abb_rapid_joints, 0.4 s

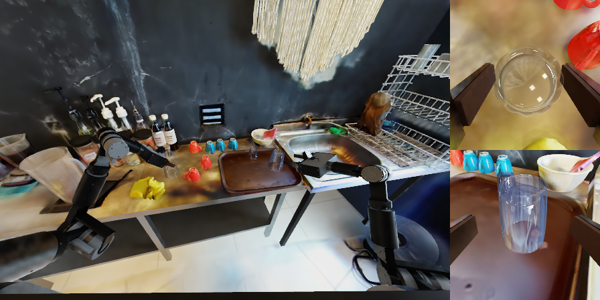R joints 126 -71 -87 -100 51 78 -23, 680 -325 111, 74 53 -43, 58 -82 -1, 74. L joints -127 -85 120 -112 -28 104 -6, 683 275 89, 44 -38 -82, -64 -77 1, 55. Torso joints 489. Base. Head 0 38. Camera 129 0 595, 79 0 -61, -1 -100 0
T_ROB_R: MoveAbsJ [125.7,-71.3,-86.9,-100.3,51.3,78.3,-23.4], vmax, fine, tool0;
T_ROB_R: g_MoveTo 74.0;
T_ROB_L: MoveAbsJ [-126.7,-85.0,120.1,-112.3,-28.4,103.5,-6.1], vmax, fine, tool0;
T_ROB_L: g_MoveTo 54.8;
Set_torso [488.6];
Set_base [0.0,0.0,0.0];
Set_head [0.0,37.9];

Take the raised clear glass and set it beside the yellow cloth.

T_ROB_L: MoveAbsJ [-126.3,-85.0,120.2,-112.3,-28.2,103.2,-6.0], vmax, fine, tool0;
T_ROB_L: g_MoveTo 13.9;
Set_head [0.0,37.8];
